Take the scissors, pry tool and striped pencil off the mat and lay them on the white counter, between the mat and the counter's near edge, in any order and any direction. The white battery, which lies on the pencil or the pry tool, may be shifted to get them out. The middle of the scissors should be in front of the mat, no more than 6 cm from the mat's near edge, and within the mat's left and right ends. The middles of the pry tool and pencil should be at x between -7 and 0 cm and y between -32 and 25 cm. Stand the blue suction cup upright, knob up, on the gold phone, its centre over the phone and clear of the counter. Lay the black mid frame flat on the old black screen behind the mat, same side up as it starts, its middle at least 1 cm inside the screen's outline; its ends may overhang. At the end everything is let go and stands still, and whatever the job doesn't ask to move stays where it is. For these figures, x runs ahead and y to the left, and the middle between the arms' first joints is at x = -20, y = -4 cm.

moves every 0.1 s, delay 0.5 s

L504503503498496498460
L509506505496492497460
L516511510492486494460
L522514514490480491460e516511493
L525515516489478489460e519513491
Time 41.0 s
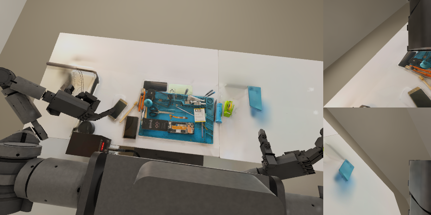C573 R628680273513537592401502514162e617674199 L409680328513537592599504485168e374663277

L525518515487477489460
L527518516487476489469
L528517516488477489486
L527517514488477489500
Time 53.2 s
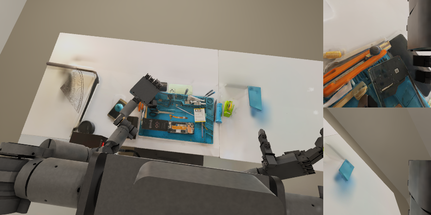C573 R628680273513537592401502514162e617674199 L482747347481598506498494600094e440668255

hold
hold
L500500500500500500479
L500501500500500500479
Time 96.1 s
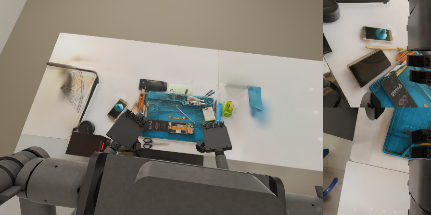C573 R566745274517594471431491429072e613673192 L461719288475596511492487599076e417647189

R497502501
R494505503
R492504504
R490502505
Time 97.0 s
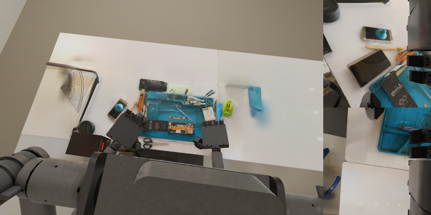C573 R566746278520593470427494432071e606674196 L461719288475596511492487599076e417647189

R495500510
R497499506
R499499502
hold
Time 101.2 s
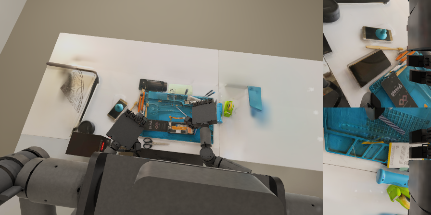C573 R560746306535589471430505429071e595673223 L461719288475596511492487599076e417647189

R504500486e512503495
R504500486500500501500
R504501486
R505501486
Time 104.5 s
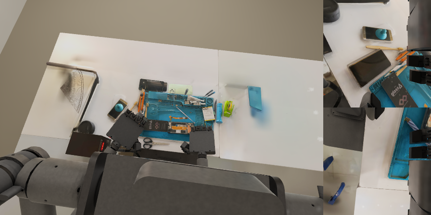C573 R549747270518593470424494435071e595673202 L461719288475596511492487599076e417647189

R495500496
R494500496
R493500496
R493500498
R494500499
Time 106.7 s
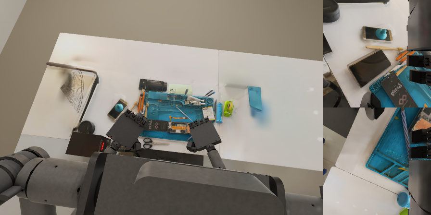C573 R552742277526594475452490413071e617675204 L461719288475596511492487599076e417647189

R512500515501487499500e520469555
R513501514501487499500
R517501519502484498500
R514501515501487499500
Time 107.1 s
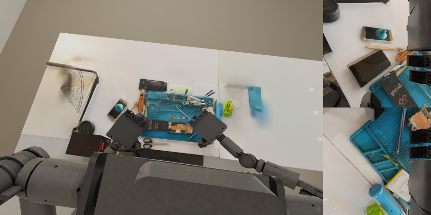C573 R560742287530594486493487401071e640668221 L461719288475596511492487599076e417647189

R516501516501485498500
R515501519500480500500
R514500519501483499500
R510500513501489498500
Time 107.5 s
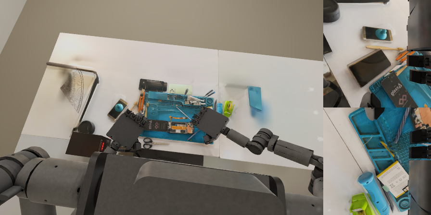C573 R564742291531595491510487401071e648657240 L461719288475596511492487599076e417647189

R504500505500495499500
Re502503497
Re503504496
hold
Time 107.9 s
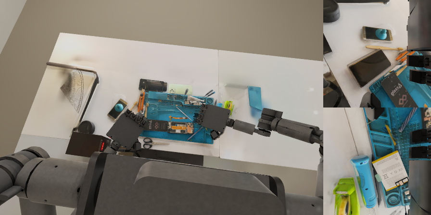C573 R571743298532595499537486408072e644640262 L461719288475596511492487599076e417647189

hold
hold
hold
hold
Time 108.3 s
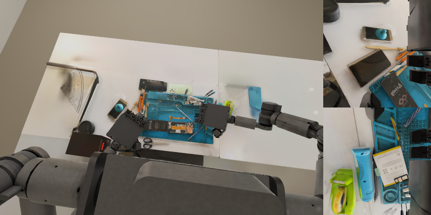C573 R572743300534594501543486411072e641638265 L461719288475596511492487599076e417647189

R501503500500497501500
R502506499500495501500
R503508499500494500500
R502508499499494500500
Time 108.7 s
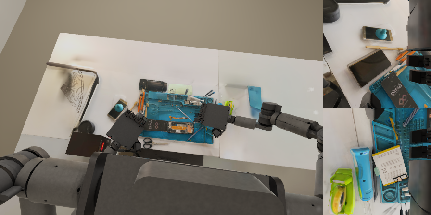C573 R572743300533594501543486411072e641638265 L461719288475596511492487599076e417647189

R502506497499495499500
R502505494499495500500
R502502491499495500500
R503501488499497500500
R502500487499498500500
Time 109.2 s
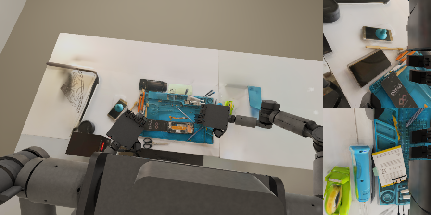C573 R573745300532595503550486414072e638640266 L461719288475596511492487599076e417647189

R502500487499498500500
R499500486
R498500485
R498500484499500500500
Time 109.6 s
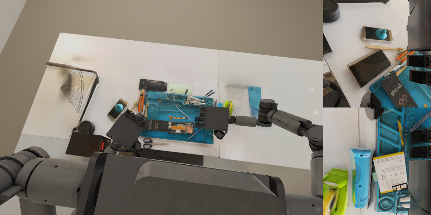C573 R574747297532595504556485418072e636641266 L461719288475596511492487599076e417647189

R497500485
R497500487499500500500
R498500487
R498500488499500500500
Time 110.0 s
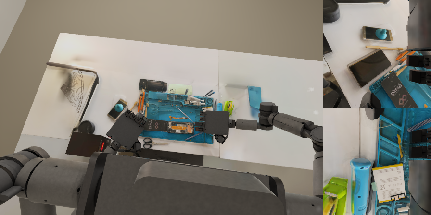C573 R574747291532595504558484420072e638640266 L461719288475596511492487599076e417647189

R497500489
R497500490499500501500
R498500490
R499500494
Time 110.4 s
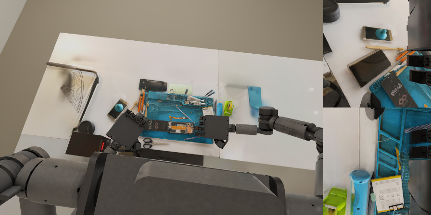C573 R573747285532595503558483420071e641640264 L461719288475596511492487599076e417647189

hold
hold
hold
hold
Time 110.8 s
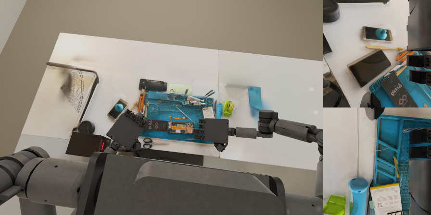C573 R571748280531595502558482421071e642640263 L461719288475596511492487599076e417647189

R495500503
R490499506
R485499504
R482500503
R488500498
R495500493
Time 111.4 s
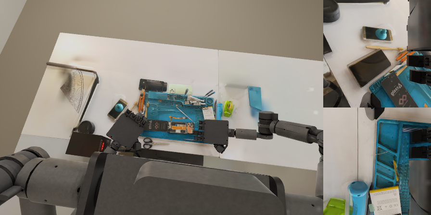C573 R571748279531595502558482421071e642641263 L461719288475596511492487599076e417647189

R498500493
R499500493
R499499495
R499497497
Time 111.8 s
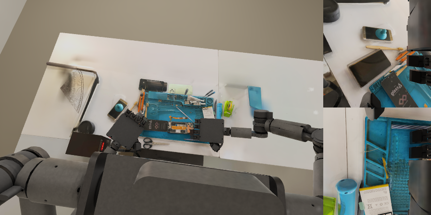C573 R565747281531595502558482421071e639641264 L461719288475596511492487599076e417647189

R500496496
R500497496
R500498496
R499499495
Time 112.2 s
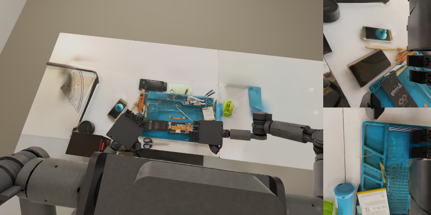C573 R564747278531595502558482421071e640642264 L461719288475596511492487599076e417647189

R499499494
R499500494
R499500496
hold
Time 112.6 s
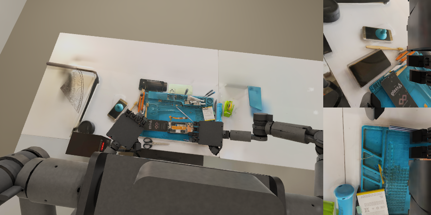C573 R563746276531595502558482421071e641641263 L461719288475596511492487599076e417647189

hold
hold
R498500499501500499500
R496500499504500499500
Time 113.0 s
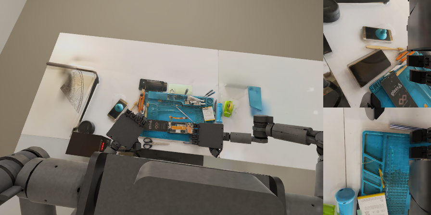C573 R563746274531595502558482421071e642642262 L461719288475596511492487599076e417647189

R494500498505500500500
R494501498504500500500
R496501496504500499500
R497501494504500499500
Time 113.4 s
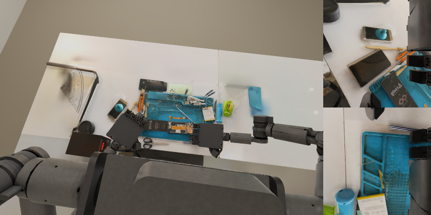C573 R563746274532595502558482421071e642642262 L461719288475596511492487599076e417647189

R497501492503500500500
R497501492503500500500
R498501491
R498501490
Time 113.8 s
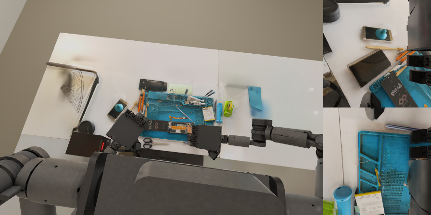C573 R561746273532594508558487420071e643644260 L461719288475596511492487599076e417647189

R499500492
R499500491
R499500491499500500500
R499500491
